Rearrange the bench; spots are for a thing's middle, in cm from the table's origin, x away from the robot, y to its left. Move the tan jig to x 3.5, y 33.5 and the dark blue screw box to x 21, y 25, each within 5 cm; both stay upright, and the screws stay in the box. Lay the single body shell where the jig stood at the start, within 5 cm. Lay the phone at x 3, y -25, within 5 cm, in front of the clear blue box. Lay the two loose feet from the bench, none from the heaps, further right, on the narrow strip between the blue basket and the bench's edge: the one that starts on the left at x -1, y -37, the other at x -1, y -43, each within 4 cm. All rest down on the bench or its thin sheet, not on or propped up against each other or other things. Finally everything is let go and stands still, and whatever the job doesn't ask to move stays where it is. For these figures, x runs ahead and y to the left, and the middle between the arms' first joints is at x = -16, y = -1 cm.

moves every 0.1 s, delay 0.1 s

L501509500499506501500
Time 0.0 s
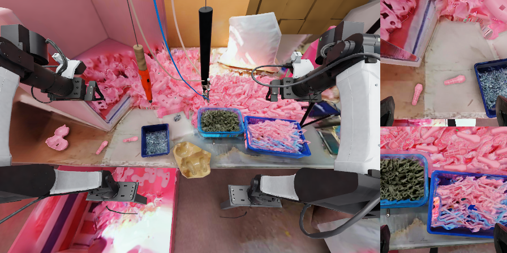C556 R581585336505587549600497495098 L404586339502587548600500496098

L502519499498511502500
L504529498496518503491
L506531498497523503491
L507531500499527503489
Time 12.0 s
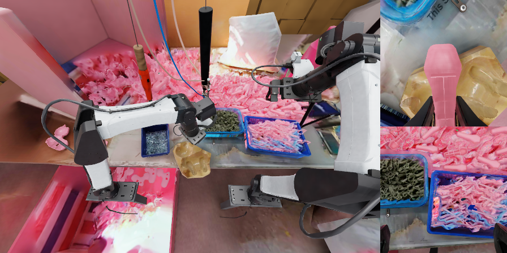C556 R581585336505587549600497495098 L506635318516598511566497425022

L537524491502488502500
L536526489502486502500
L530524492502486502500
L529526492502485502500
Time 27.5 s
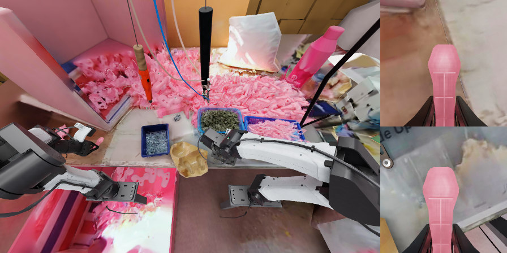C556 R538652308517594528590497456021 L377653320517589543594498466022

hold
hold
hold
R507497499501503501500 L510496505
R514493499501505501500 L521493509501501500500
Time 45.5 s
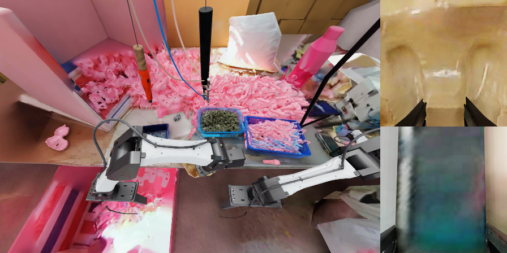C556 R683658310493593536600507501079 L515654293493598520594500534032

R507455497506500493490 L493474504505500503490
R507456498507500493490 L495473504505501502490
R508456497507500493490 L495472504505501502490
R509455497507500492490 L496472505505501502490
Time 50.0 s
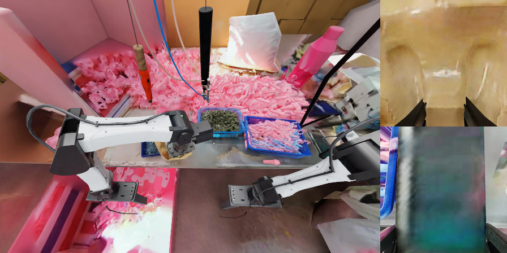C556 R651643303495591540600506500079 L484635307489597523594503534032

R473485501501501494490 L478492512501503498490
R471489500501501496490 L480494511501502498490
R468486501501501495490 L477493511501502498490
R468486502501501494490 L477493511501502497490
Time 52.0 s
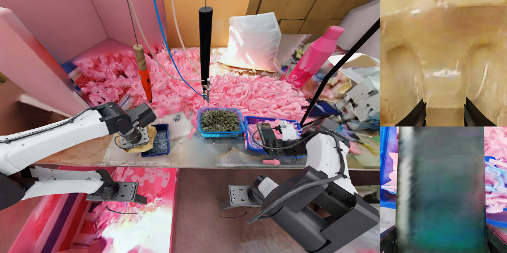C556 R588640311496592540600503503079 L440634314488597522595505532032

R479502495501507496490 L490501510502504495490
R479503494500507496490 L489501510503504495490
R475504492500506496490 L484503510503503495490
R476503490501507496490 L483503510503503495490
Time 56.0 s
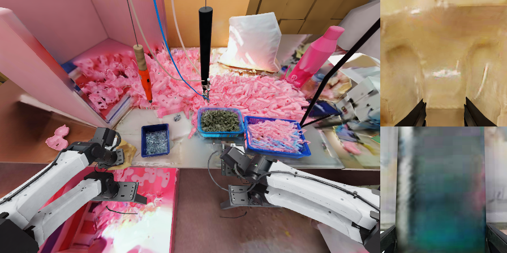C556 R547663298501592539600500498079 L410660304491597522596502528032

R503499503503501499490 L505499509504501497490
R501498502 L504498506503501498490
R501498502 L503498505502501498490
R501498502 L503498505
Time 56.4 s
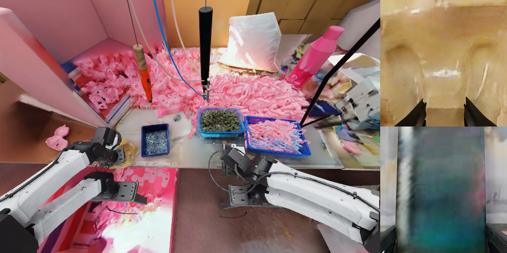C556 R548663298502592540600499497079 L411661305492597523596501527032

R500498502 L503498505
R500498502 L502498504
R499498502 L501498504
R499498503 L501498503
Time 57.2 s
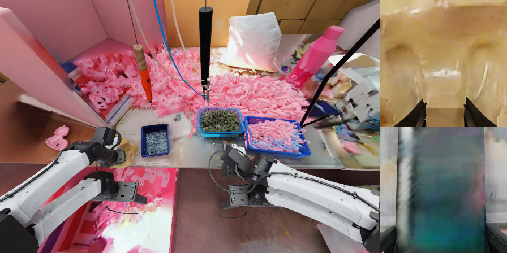C556 R549663298503591541600498497079 L411661305493597524596501527031

R498499502 L501498503
R498499502 L500498503
L500498502
L501498502
L501499502
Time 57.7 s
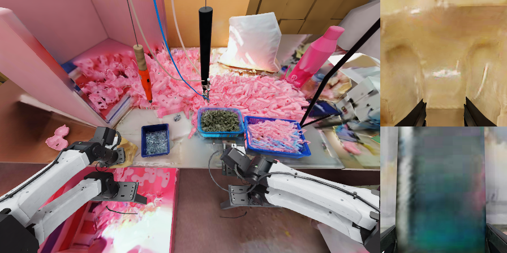C556 R548663299503591541600498497079 L411661305493597524596500527032

L500499502
L500499502
R500499500500500500515 L500498502501500500515
R500499500500500500515 L500499501501500500515
R500499500500500500514 L500499501501499501513
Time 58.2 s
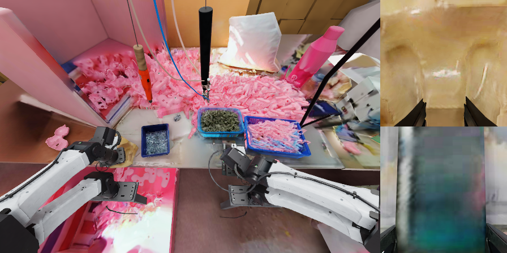C556 R548662299503591542600498497093 L412659308495596529596497526045

R500500498 L498505489495499502500
R500501497 L497508485493499502500
R500501497 L497508485493500502500
R500490497 L497496485493500502500
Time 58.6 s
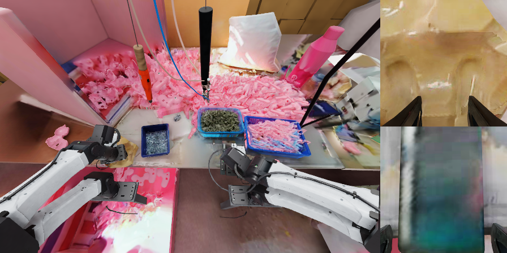C556 R548662300503591542600498497093 L412658309495595530596496527045

R500479498 L497484486494500501500
R495466501498501501500 L491469494496497501500
R494463502497503499500 L485459502498494501500
R489472505495505498500 L476467506497489501500
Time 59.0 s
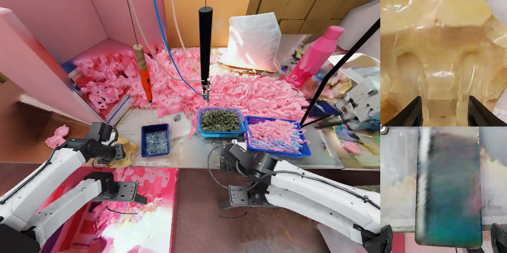C556 R545651302500589545600502496093 L410650309493595529595497530045

R486484507494507497500 L471480507495488500500
R484493508494508497500 L467490508494487500500
R480494510496508499500 L466491513496487499500
R483494509497507500500 L473490514499490499500
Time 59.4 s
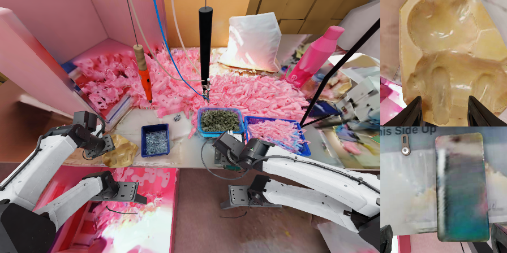C556 R539646306506592539599498490093 L399644313488597522588500548045

R482492510498508501500 L471488517501490500500
R481492509499508501500 L469488518502490500500
R479493509498508501500 L464486520502488500500
R479493508498508500500 L461486520502489500500
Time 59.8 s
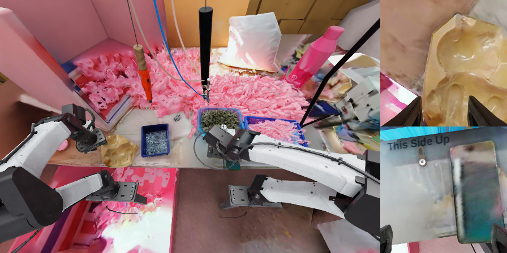C556 R532643311507592538599500483093 L388641318486597518580500560045

R480493509498509499500 L460488518502491500500
R480493508497509499500 L460488516502491501500
R482496510497509498494 L460489515501493501500
R483499511497509498494 L459489514501494500500
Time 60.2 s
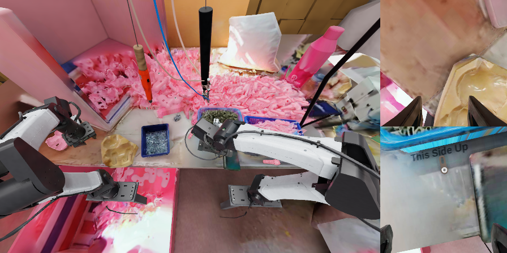C556 R523639316508593537597501476091 L375638323483597517571501570045

R483501512497508497500 L458490512501495500500
R484504514497508497490 L457492509501494500506
R484505516497507498490 L458495508501494500506
R485507517497507498495 L458497507501494499500
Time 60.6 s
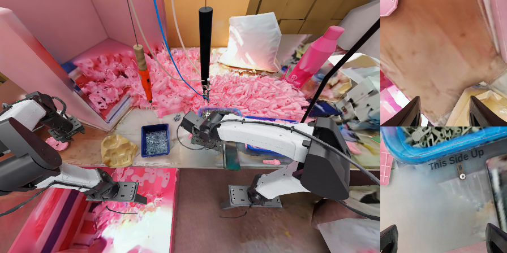C556 R515639322510593535595501469079 L360635327481597515564501577051

R485508519497507498489 L457500506501494499510
R485510520496507498489 L456502505501493500510
R485511520496507498494 L457503504500492500506
R486512519496506497488 L456505503500491500514
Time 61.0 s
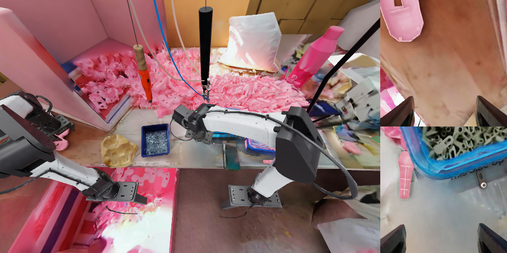C556 R508640330512593534593501464068 L346636329480597513557500583060

R487513518496506497488 L456506502501490500514
R490514516495505497493 L459508500501490499507
R495513510495504497500 L471507500501492499500
R498512506495504497489 L475506500501493499514
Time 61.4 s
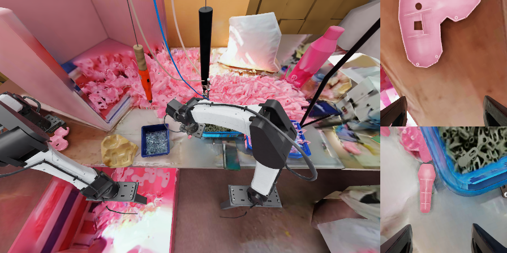C556 R502642338514593533591501460056 L333638330479597512548500588074

R499511503495503498490 L479505500500494500514
R498511503496503498495 L479505499500494500507
R500511502495503498500 L482506498500494499500
R500511501495503497500 L484506497500494499500
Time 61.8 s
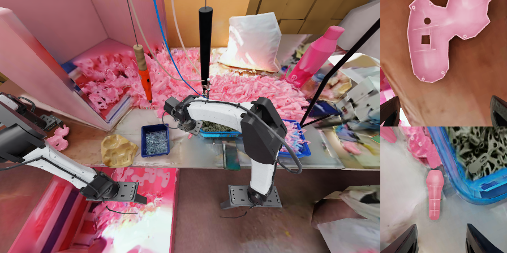C556 R500643341514593533591501458046 L327639331478597511544500590087

R501511500495502497500 L486505497500495499500
R502511499495502497500 L488505497499496499500
R503511498495502497500 L489505497499496499500
R503511498495502498500 L489505496499496499500
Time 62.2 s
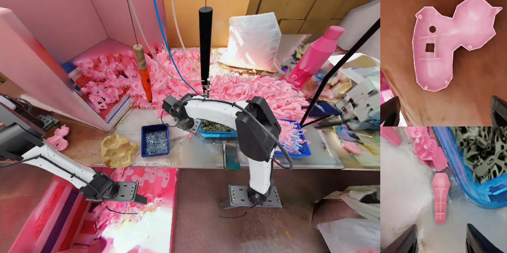C556 R499643343514593532590501457046 L324640331477597511541499591087

R502511498495502498500 L491506495499496499500
R503511496495502498500 L493505494499497499500
R503511496496501498500 L495504495
R505510494496501497500 L496503496
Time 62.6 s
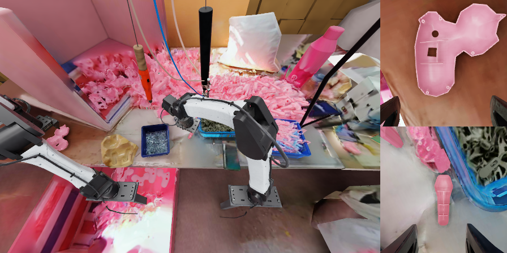C556 R498643344514594532590501456046 L322640331477597511539499592087

R505510494495501497500 L497503496
R505510494495501497500 L497504496
R505510494496501497500 L497504496
R504509495496501498500 L497503497
R503506496497501499500 L498502498
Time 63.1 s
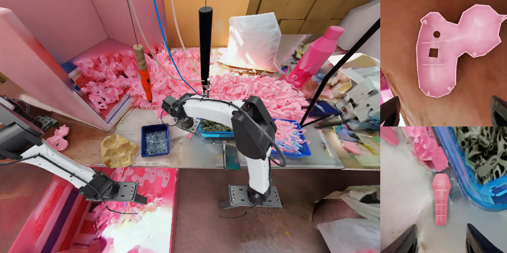C556 R499645343516594530590499456046 L321641330478597510538499592087

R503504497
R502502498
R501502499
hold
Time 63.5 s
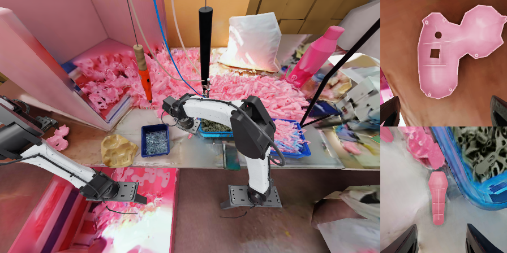C556 R499646343516594528589498455046 L321641330478597510538499593087

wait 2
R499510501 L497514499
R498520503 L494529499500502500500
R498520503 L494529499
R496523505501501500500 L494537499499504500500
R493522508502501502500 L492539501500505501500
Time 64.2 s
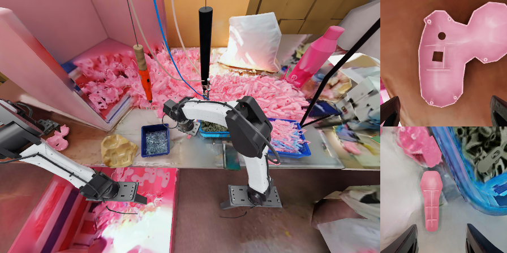C556 R500652342519595526589495455046 L320649329479597509537500593087

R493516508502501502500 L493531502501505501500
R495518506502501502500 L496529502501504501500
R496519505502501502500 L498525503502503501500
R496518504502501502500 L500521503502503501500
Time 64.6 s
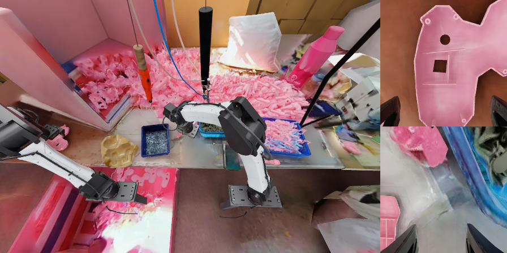C556 R499658343519595526589495454046 L318657329478597509539500592088

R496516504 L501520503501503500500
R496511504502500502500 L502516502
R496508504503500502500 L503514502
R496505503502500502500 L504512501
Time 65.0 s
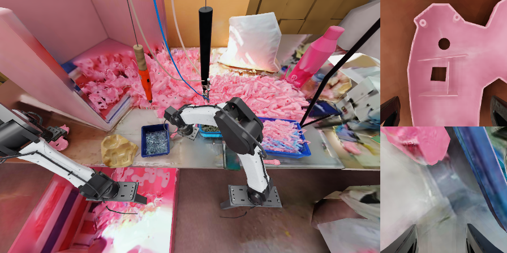C556 R499662343519595526589495454046 L317661329477597509540500592088

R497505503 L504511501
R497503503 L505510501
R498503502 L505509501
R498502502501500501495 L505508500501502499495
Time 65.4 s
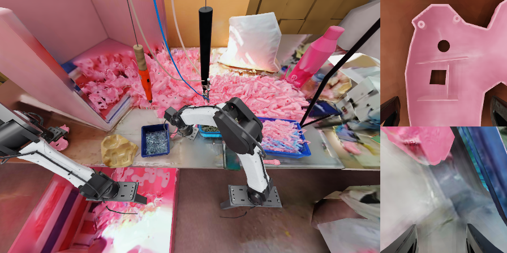C556 R499663344518595527589496454046 L317662330477597510540500592088

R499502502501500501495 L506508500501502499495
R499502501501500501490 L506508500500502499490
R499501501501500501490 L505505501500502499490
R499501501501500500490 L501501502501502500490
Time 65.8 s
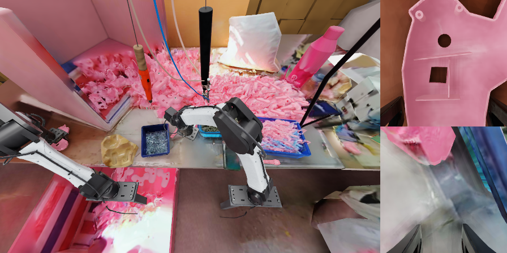C556 R499664344518595527589497454034 L318664329478597509540501592075

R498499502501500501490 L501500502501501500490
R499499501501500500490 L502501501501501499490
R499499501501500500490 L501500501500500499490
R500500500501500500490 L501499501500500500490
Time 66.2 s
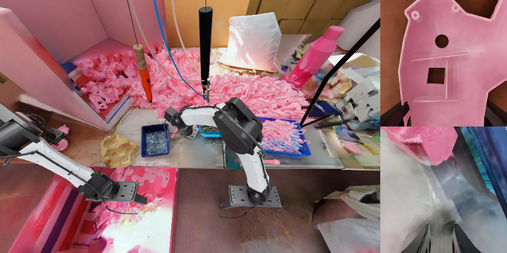C556 R498664344517595528589497454019 L318664329477597510541500591064

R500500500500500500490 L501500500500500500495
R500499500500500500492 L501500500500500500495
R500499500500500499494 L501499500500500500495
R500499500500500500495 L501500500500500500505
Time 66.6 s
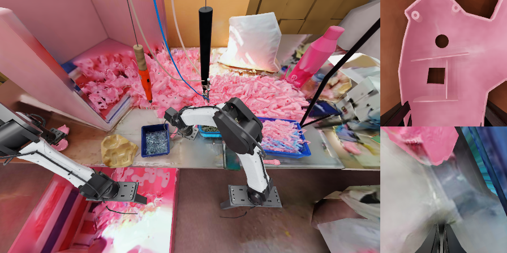C556 R498664344517595528588498453003 L318664329477597510541500591064

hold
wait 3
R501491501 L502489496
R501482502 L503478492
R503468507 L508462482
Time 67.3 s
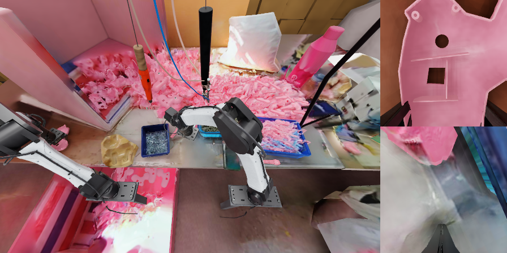C556 R499663343518595527588496453000 L318664329478597510541500591064

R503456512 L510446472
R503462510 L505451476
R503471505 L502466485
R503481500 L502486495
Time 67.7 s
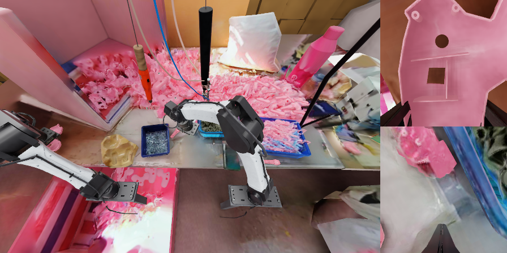C556 R499656347518595527588497452000 L320651322477597510540500592064

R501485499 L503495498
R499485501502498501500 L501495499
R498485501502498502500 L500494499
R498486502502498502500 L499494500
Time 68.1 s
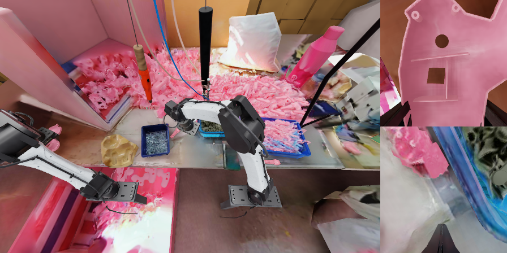C556 R500656346519595526588495453000 L321652322479597509541500591064

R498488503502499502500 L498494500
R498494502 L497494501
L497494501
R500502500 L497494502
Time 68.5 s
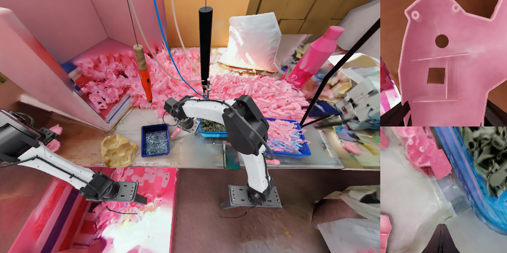C556 R499652347517594528589498453000 L321652322479597509541500591064

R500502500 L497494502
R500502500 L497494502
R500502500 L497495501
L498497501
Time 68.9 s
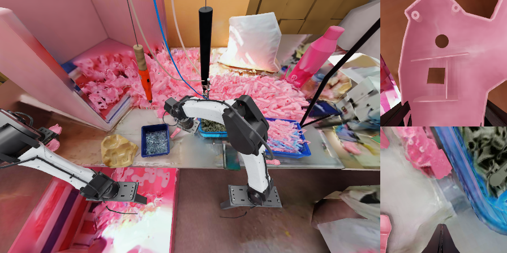C556 R499652347517594528589498454000 L321650322478597510541500591064

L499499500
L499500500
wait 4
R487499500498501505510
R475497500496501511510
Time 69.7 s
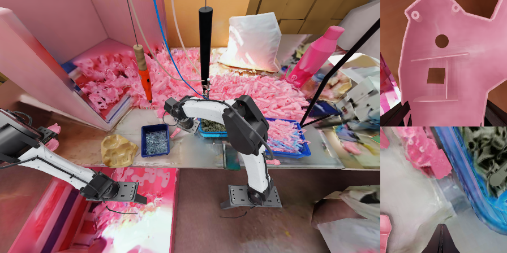C556 R499652347517595528589498454002 L321650322478597510541500591064

R462495500494502516521
R460500497492503518515
R463505495490503516508
R475508492491502511500
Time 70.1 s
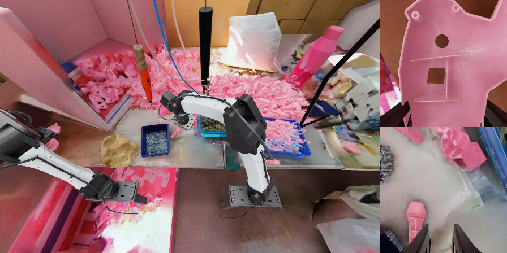C556 R489647349501597526587512452023 L321650322478597510541500591064

R477507493493502510514
R479506493493501509514
R477505495494501509508
R478505496495501509500
